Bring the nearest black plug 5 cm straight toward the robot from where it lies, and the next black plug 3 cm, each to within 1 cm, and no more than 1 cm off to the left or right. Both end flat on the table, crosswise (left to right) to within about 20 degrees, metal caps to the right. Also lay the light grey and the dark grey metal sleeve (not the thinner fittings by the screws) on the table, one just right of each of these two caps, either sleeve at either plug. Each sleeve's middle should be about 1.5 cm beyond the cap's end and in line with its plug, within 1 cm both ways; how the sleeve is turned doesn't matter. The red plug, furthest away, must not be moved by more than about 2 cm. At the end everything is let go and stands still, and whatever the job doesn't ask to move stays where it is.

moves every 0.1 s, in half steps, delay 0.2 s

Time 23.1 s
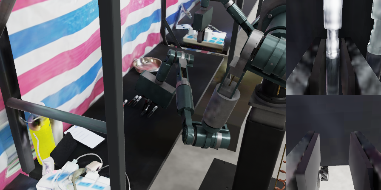C533 R571668646498600499548502588021e634652632 L501699534470594516583533456012e536657443

hold
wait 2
L504486498
L509472495
L510466497
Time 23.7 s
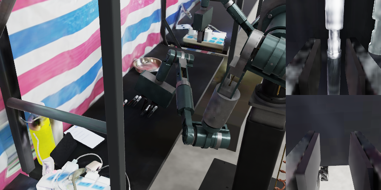C533 R571668646498600499548502588021e634652632 L501699534471594516584533456017e536657443

L510466497
L504482498
L500496500
hold
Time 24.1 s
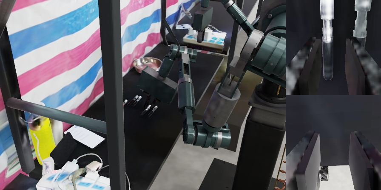C533 R571668646498600499548502588021e634652632 L503693532471595515584532456017e536657443

hold
L491488482499496498500e501502497
L465464433496484493500e506506486
L444440380496472488500e510512472
L444434346495468487500e514514466
